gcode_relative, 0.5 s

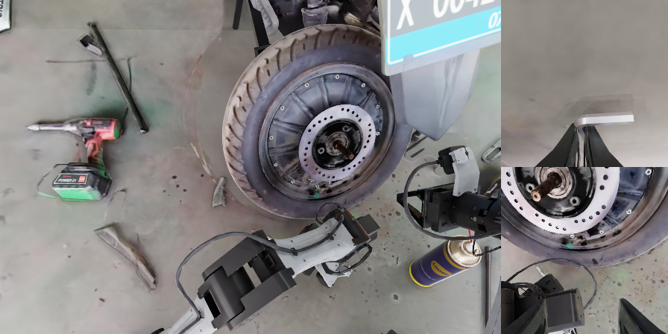R 270 -245 291, 55 46 -69, 33 -89 -33, 50. L 246 -51 24, 24 37 -90, -79 61 4, 7. Camera -5 52 892, 48 0 -87, 1 -100 0

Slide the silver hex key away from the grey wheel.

T1 G91 G1 X0.0 Y0.0 Z0.0 A0.0 B0.0 C0.0 S49.5
T2 G91 G1 X-50.6 Y13.2 Z-6.8 A0.0 B0.5 C15.5 S0.0
